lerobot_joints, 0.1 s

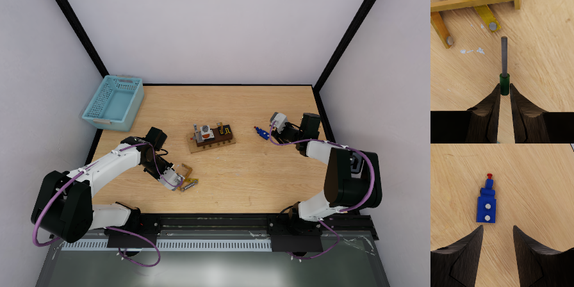R joints -7 91 39 12 -37 -54, 388 -273 86, 69 53 -50, 72 -56 40, 38. L joints -22 77 42 -51 13 105, 206 216 60, 0 -23 -97, -79 60 -14, 11. Camera -119 -3 849, 50 0 -86, 0 -100 0
{"right_j1.pos": -6.8, "right_j2.pos": 90.6, "right_j3.pos": 38.6, "right_j4.pos": 12.2, "right_j5.pos": -37.4, "right_j6.pos": -54.2, "right_grip.pos": 42, "left_j1.pos": -22.4, "left_j2.pos": 76.6, "left_j3.pos": 42.1, "left_j4.pos": -50.9, "left_j5.pos": 13.2, "left_j6.pos": 105.4, "left_grip.pos": 12}

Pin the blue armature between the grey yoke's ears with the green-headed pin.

{"right_j1.pos": -18.8, "right_j2.pos": 100.0, "right_j3.pos": 43.0, "right_j4.pos": 24.3, "right_j5.pos": -62.4, "right_j6.pos": -54.1, "right_grip.pos": 46, "left_j1.pos": -22.4, "left_j2.pos": 76.6, "left_j3.pos": 42.1, "left_j4.pos": -50.9, "left_j5.pos": 13.2, "left_j6.pos": 105.4, "left_grip.pos": 0}
